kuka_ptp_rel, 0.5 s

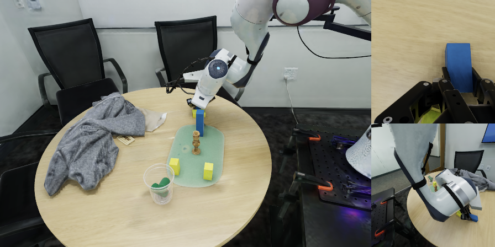R joints -9 56 -21 -98 -93 177 -51, 614 -299 20, 33 -46 -82, -82 -57 -1, 30. Camera 405 574 651, 23 -73 -64, -96 -27 -3

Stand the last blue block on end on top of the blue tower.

PTP_REL {A1 -11.37, A2 -11.51, A3 13.69, A4 -9.23, A5 26.79, A6 -7.51, A7 -33.80}
GRIP(0.0)
